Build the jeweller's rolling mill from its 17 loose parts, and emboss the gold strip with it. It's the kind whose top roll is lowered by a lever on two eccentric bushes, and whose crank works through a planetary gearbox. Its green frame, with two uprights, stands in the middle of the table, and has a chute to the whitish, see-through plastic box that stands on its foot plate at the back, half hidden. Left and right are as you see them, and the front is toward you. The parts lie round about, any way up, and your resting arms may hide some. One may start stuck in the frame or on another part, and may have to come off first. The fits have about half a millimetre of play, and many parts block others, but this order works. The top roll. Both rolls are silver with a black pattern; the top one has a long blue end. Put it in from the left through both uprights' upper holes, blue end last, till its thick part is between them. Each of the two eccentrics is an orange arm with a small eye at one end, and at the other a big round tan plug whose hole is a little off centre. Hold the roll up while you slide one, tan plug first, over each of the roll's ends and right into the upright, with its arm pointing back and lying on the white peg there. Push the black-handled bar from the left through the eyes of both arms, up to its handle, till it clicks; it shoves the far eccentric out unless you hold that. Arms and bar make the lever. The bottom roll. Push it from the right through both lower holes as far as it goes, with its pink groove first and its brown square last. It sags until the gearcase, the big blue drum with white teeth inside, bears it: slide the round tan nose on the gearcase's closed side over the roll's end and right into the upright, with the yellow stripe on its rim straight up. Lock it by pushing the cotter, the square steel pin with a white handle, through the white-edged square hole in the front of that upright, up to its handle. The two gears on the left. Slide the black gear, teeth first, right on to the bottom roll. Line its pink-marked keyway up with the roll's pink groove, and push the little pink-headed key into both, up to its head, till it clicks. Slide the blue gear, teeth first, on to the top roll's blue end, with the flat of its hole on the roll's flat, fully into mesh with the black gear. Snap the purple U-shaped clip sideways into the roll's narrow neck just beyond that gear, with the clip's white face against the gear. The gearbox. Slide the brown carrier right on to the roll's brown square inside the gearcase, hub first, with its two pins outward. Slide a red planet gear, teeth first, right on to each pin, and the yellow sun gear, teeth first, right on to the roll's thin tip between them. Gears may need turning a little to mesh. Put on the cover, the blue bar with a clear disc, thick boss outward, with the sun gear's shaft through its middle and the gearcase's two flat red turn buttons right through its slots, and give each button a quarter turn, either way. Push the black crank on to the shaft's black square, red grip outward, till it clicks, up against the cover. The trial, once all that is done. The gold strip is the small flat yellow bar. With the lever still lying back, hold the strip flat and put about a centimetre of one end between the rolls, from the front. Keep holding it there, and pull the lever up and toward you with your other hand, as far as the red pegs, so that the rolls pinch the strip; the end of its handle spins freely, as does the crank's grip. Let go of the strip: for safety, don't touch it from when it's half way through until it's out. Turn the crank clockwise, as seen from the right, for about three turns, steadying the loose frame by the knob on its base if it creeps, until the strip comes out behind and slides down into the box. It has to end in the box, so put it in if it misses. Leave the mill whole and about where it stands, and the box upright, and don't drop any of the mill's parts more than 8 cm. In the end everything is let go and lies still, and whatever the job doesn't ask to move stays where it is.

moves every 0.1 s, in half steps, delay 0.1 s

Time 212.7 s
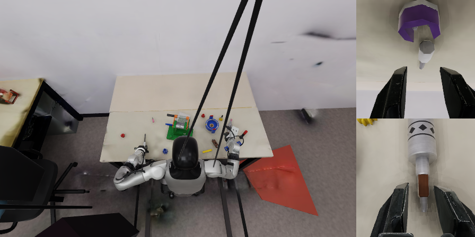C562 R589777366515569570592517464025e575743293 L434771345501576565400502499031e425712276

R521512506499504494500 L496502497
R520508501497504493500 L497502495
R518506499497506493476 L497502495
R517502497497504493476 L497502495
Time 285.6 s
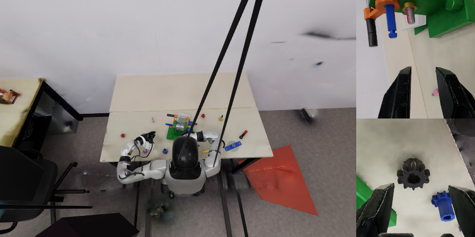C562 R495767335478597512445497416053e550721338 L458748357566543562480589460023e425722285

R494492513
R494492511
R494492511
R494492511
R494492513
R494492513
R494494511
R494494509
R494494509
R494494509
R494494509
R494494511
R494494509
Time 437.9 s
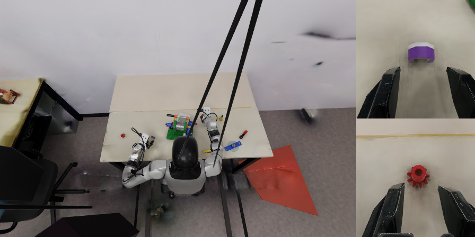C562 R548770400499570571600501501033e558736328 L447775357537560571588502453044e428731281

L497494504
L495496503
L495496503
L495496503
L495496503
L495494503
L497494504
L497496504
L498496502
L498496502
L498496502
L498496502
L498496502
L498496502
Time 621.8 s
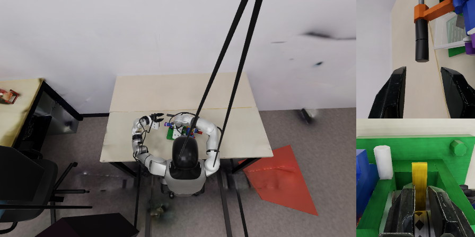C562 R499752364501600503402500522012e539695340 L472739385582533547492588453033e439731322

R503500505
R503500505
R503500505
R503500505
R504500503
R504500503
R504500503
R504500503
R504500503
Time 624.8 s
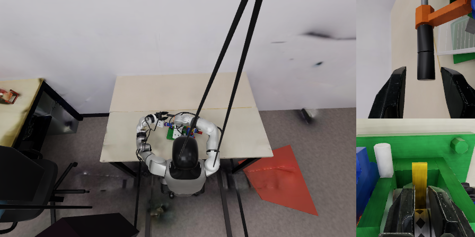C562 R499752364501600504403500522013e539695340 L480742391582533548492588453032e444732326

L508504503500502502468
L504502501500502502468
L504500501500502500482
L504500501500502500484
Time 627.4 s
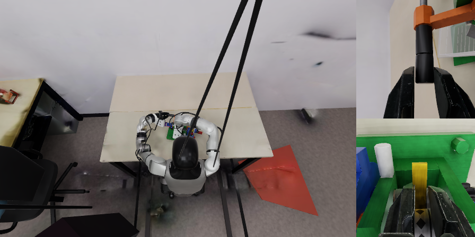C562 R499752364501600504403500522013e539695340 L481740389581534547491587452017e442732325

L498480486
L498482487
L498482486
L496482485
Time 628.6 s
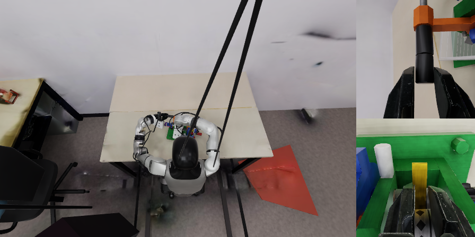C562 R499752364501600504403500522013e539695340 L480735384581534548492587452017e438732320

L497488479
L497490479
L497490479
L497490479
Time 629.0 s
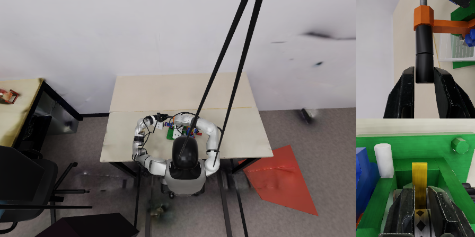C562 R499752364501600504403500522013e539695340 L479734382581533548492587452017e437733318

L497492481
L498494486
L500494490
L500496490
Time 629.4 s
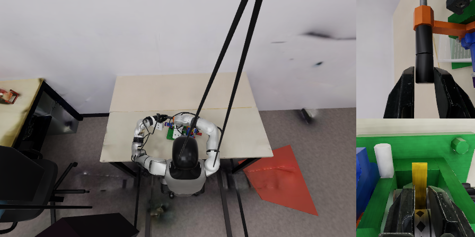C562 R499752364501600504403500522013e539695340 L479733381581533548492587452017e436733317

L499496492
L499496492
L499496492
L499496492
L499496492
L499496492
L499496492
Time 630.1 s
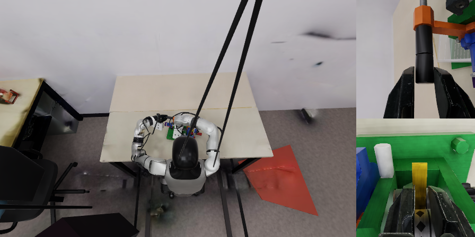C562 R499752364501600504403500522013e539695340 L479733381581533548492587452017e436733317

L499496494
L501498496
hold
hold
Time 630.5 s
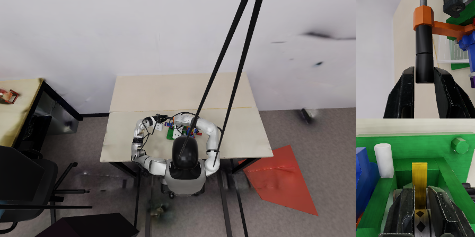C562 R499752364501600504403500522013e539695340 L479733380582533547492588453017e436733317

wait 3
R500498500500500500514
R500498500500500500510
R500502500500502500507
R501510496
R501510496
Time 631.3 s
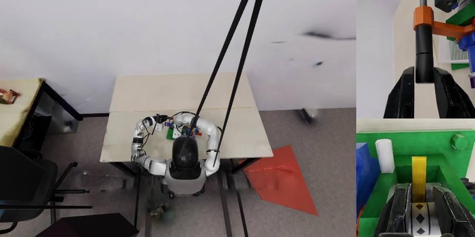C562 R499750365502600505403500523022e539694340 L479733380582533547492588453017e436733316

R501510496
R499512494506498499500
R499512492515498496500
R500512490521498494500
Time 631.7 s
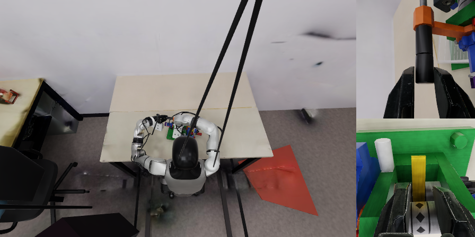C562 R499750365502600508403500523022e539693339 L479733380582533547492588453017e436733316

R502516490523500494500
R504518490523502494500
R506518491524502492500
R507516493524502492500
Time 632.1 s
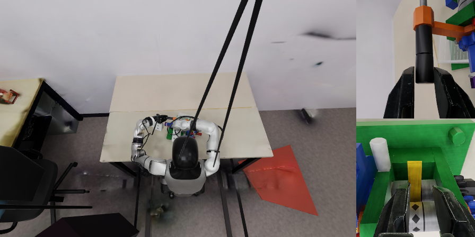C562 R498749364504597524403499522021e539690338 L479733380582533547492588453017e436733316

R506518491524500492500
R508518491524500492500
R506518491524500492500
R507516495515500494500
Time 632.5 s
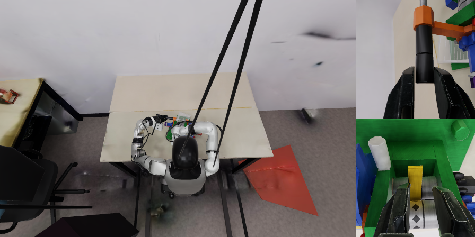C562 R498749363508592539403498522021e536688338 L479733380582533547492588453017e436733316

R507514497507500497500
R508514499500500498479
R509514497498500498479
R509514497498500498491
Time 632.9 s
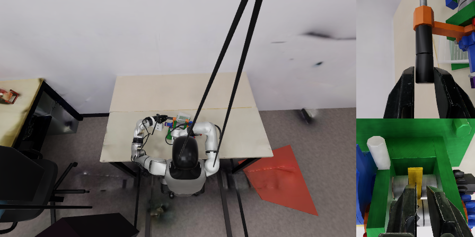C562 R498749363508589544403498523000e535688337 L479733380582533547492588453017e436733316

R507514497
R507514497
R507514497
R507514497
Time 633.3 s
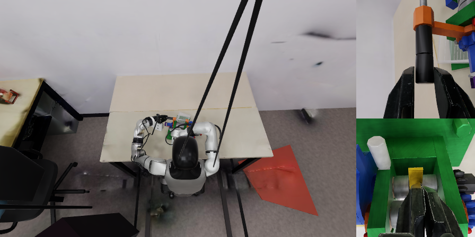C562 R498749363508589544403498523000e535688337 L479733380582533547492588453017e436733316

R507514497
R507514497
R507514497
R507514497
R507514497
R504510499
R502506498
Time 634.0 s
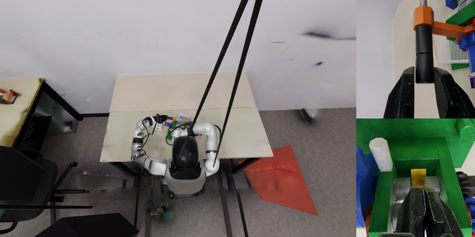C562 R499750363509589544403498523000e535688337 L479733380582533547492588453017e436733316

R502506498
R502506498
R502506498
R500506498
R500506498
R500504498
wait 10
R500500500500500500522
R500500500500500500522
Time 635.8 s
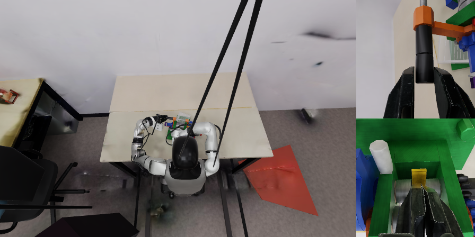C562 R499751362509589544403499522003e535689338 L479733380582533547492588453017e436733316

R500500500500500500516
hold
hold
hold
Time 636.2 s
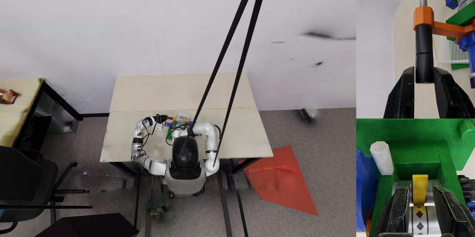C562 R499751362509590544403499522022e534689338 L479733380582533547492588453017e436733316

hold
R500502502509500497500
R500506502517500497500
R499510504523500496500
R501508506527502496500
R501504506519502497500
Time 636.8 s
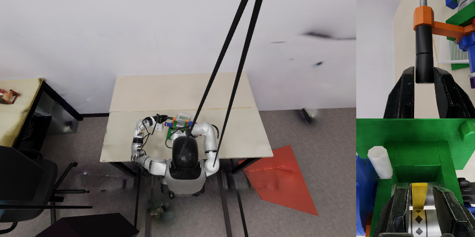C562 R498753362511584552402499522022e531690338 L479733380582533547492588453017e436733316

R503498507510502500500
R503496505504500501478
R502498502502498500478
R501496504502500500488
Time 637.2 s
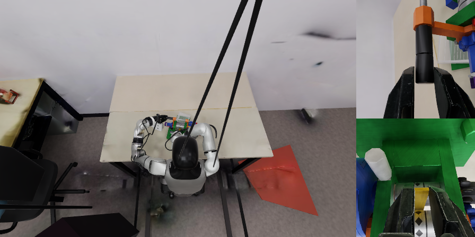C562 R499753362512582555403499523013e529691337 L479733380582533547492588453017e436733316

R501496504502500500489
R501496504502500500489
R502496502498500500490
R502494502494500501490
R502492502489500502490
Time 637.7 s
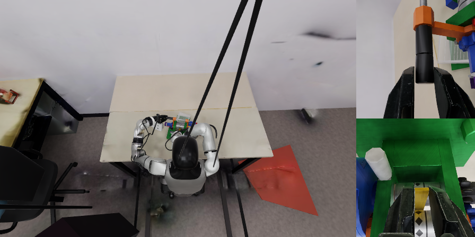C562 R499753362511583554402499522013e530690337 L479733380582533547492588453017e436733316

R500492502487502504490
R500492502487502504490
R500492502487502504490
R500494502491500503490
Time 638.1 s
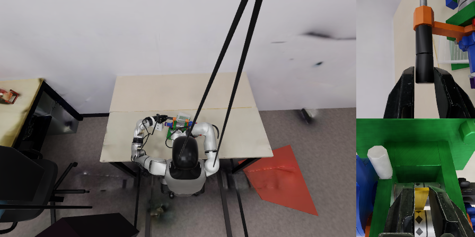C562 R499753362510587547402499522013e532690338 L479733380582533547492588453017e436733316

R500496502
R499496504
R500496502
R499496504
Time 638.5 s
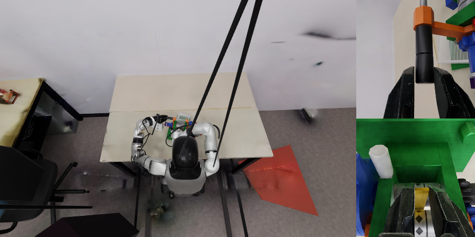C562 R499752362510588546402500521013e533689338 L479733380582533547492588453017e436733316

R500496502
R500496502
R499496504
R499496504
R500496502
R500496502
R499496504
R500496502
R499496504
R499496504
R500496502
R500496502
R500496502
R499496504
R499496504
R499496504
R500496502
R500498502
R500498502
R500496502
R500496502 L499498494
R500498502 L498498487
L498498486
L497498483
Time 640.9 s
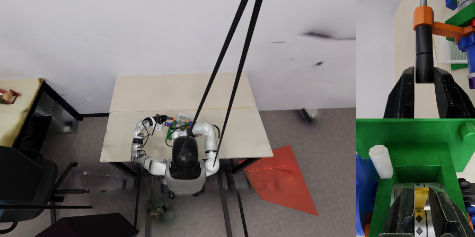C562 R499752362510589545402500522013e533689338 L479733379582532548493588453017e435733315

L497498481
R500496502 L497498483
L497500483
L497500481
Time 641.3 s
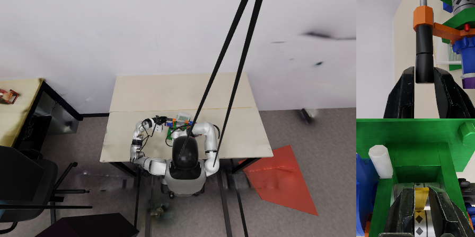C562 R499752362510589545402500522013e533690338 L478732377582532548493588453017e434733313

L497500483
L497502483
L497504481
L497504483
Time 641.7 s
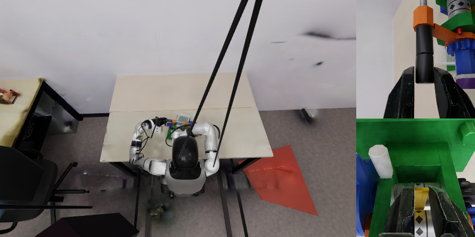C562 R499752362510589545402500522013e533689338 L478733374582532548493588453017e433734311

L497504483
L497506483
L497506483
L498504487
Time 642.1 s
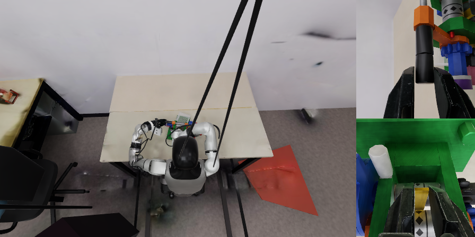C562 R499752362510589545402499522013e533689338 L477733372582531548493588453017e433734309

L499504492
L499504494
L499504494
L499504494
L499504494
L499504494
L499502494
L499502496
L500500500500500500490
R500498500500500500520 L500500500500500500526
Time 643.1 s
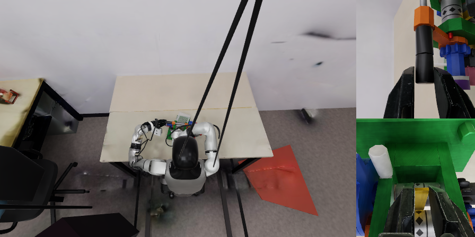C562 R499752362510589545402499522013e533689338 L477733372582531548494588453017e432734308

R500498500500500500520 L498500500500500500526
R500504498498500498515 L498502502500498500520
R501514492494498497500 L495502503
R504514490494498497500 L495502505
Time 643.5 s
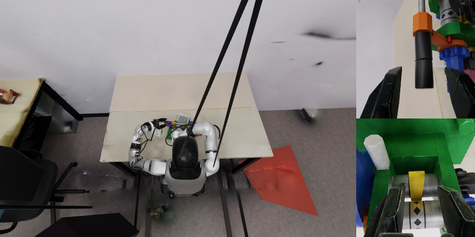C562 R498750364509587548403497524031e534688337 L478733371583531547493589455041e432734308

R504516489494498497500 L493504505
R502516488494498497500 L491504505
R501500482494498497500 L476498496
R498484473492498497500 L460490487
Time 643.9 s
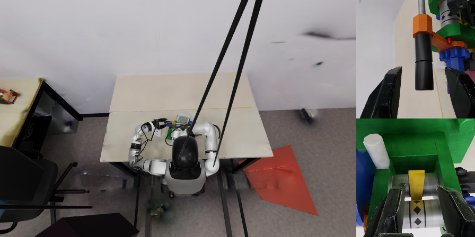C562 R498749364509587548403497524031e534687337 L478733370583531547493589454041e432734307

R498474465492498497500 L449484479
R500474464490498496500 L445480478
R515482450475496502511 L447492487487492496540
R529490440460494507511 L452504496473490489540
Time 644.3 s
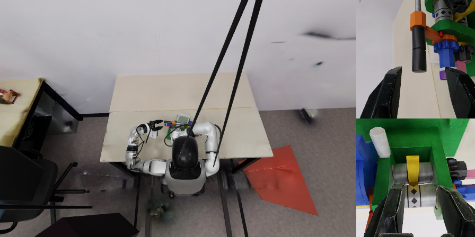C562 R498742360508588547403496523036e537684335 L470730366583531546493588453055e430732304

R536496429450490510506 L466518506464488486527
R535498425447488511500 L480526513460486485508
R537498427447488515500 L495538515458488487500
R536496431446488517500 L503540519458488487500
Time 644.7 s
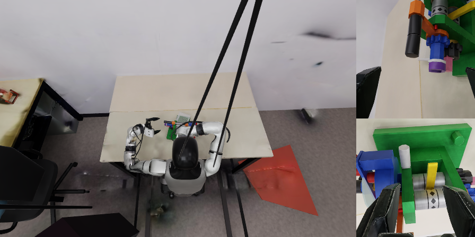C562 R505738352498597524403492524041e550683333 L468734366584534544503577436081e429731304

R537494437448490520500 L513544520458488487500
R536492441452492522500 L522550524458486485500
R537492451455496525500 L536554528460486485500
R533494461459496527500 L546556530462488487500
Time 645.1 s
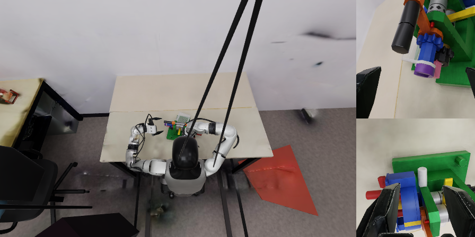C562 R512736346486599503405486526041e563685330 L472740369585535540511562422081e430732306

R523496471468498521500 L536546524471490493500
R523498484471500526500 L514532515482492501500
R527498495472506532500 L497518508491494503500
R535500508475514538500 L493508505495496503500
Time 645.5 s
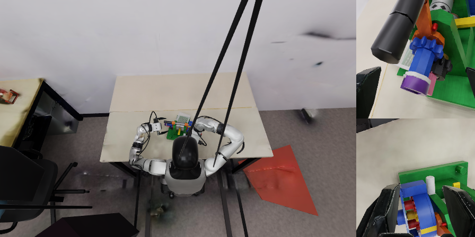C562 R519735344469594488410475535041e573690323 L479746371585536538517549414081e433734309

R534500516479518541500 L491506507
R533502522485520542500 L491506507
R531502521487520542500 L491504507
R531504520491522543500 L493504505
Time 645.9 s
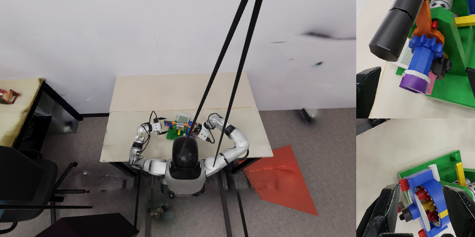C562 R528735350448584489423459550041e579695317 L478746371585537537517548414081e433734309

R531506518491524543500 L493504505
R534512516493524541500 L493504505
R534514516495526542500 L493504505
R536514514499528540500 L493504505
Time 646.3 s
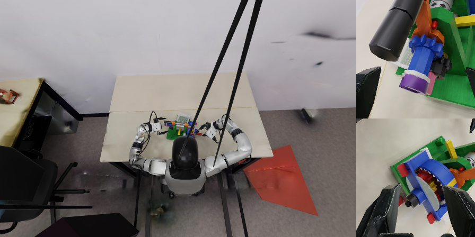C562 R535737354432573497441447561041e583698313 L478746371585537537517548414081e433734309

R536514512501528541500 L493504505
R536520512501530541500 L493504505
R536524512501530539500 L495502503
R536534514502532535500 L495500503
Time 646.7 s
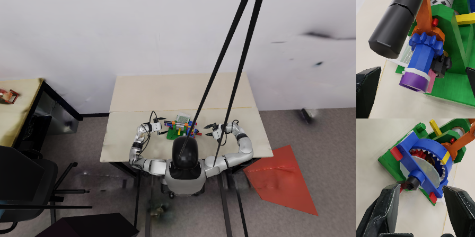C562 R544741358418555516470435570041e585702309 L478747372585538538517548414081e433734309

R532542516504534533500 L495500503
R524556516503536531500 L498500502
R518560515502534527500 L498500502
R508544512501526518500
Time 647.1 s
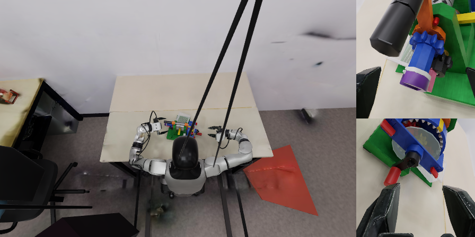C562 R549749361416543534493430571041e585707308 L478747372584538538518548414081e433734309

R503538507500520512500
R497538506498516510500
R494542501496514510500
R494536499496512510500
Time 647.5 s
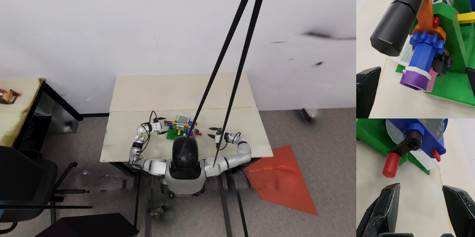C562 R550756364419538546506428570041e585712308 L478747372584538538518548414081e433734309

R497530495494510509500
R495526495494508509500
R495524495494508509500
R495524493495508507500
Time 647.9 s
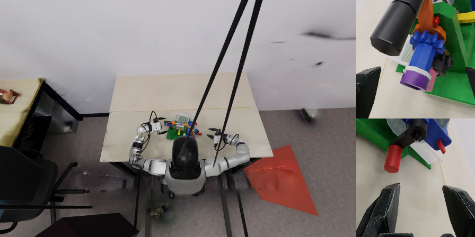C562 R550760365421536550511428569041e585715309 L478747372584538538518548414081e433734309

R495524493495508507500
R495522491495506507500
R492516488494502509500
R494512487494502509500
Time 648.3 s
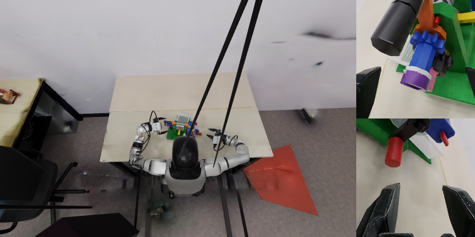C562 R550762366423536553513428568041e585716309 L478747372584538538518548414081e433734309

R494508487493502507500
R494508487493500507500
R494508487493500507500
R494506489495500507500
